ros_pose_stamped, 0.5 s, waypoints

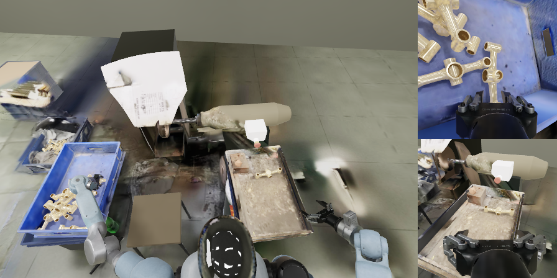R 294 -450 721, 75 31 -58, 37 -93 -1, 104. L 622 694 532, 53 10 -84, 84 -22 50, 40. Camera -71 34 1744, 63 -3 -78, -8 -100 -2
right_pose: {position: {x: 0.2942, y: -0.4497, z: 0.7206}, orientation: {x: -0.875, y: -0.166, z: -0.446, w: 0.093}}
right_gripper: {position: 0.1036}
left_pose: {position: {x: 0.6224, y: 0.6936, z: 0.5321}, orientation: {x: 0.740, y: 0.612, z: 0.244, w: 0.135}}
left_gripper: {position: 0.0405}

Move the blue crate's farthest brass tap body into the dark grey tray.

left_pose: {position: {x: 0.6432, y: 0.6977, z: 0.5007}, orientation: {x: 0.741, y: 0.611, z: 0.244, w: 0.134}}
left_gripper: {position: 0.0404}
